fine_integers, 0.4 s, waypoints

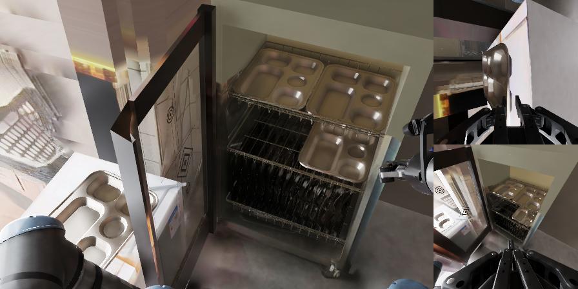R 107 -186 568, 74 -8 -67, -8 -100 3, 0. L 320 568 185, 63 -63 -46, -32 33 -89, 22. Camera -353 298 1179, 69 -20 -69, -28 -96 0
10706,-18618,56829,28139,-978,12444,34,32015,56812,18531,-9130,22045,-13418,2207

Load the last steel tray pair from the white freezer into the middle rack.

10698,-18632,56830,28139,-987,12454,4,35499,53248,16827,-9095,21790,-13633,2213
